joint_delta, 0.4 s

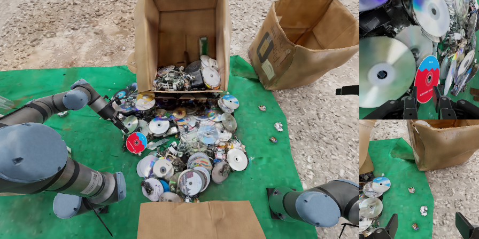R joints -73 -54 -112 -76 82 15, 376 -536 436, 49 1 -87, 0 -100 -1, 88. L joints -71 -99 -121 -91 68 74, 343 347 91, -45 -55 -70, -55 -45 70, 28. Camera 63 31 895, 40 2 -92, 2 -100 -2

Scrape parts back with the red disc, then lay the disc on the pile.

L687630312601427452501
